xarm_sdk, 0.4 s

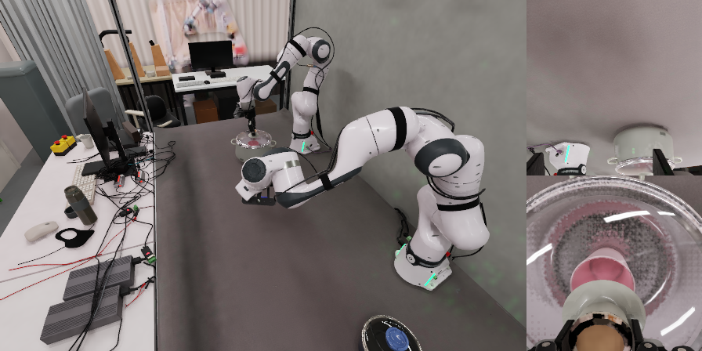R 338 -543 185, -16 8 -98, -42 -91 0, 50. L 506 103 295, -31 -64 -71, 90 -43 -1, 88. Camera 778 856 950, -27 -75 -61, -94 34 0
right.set_servo_cartesian([337.5, -543.0, 184.6, -179.7, 10.2, -24.5])
right.set_gripper_position(476)
left.set_servo_cartesian([505.7, 103.3, 294.8, -179.2, 44.9, 65.3])
left.set_gripper_position(843)

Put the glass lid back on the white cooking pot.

right.set_servo_cartesian([339.2, -541.2, 181.0, -179.6, 10.3, -24.5])
right.set_gripper_position(89)
left.set_servo_cartesian([505.7, 103.4, 295.0, -179.2, 45.0, 65.3])
left.set_gripper_position(846)
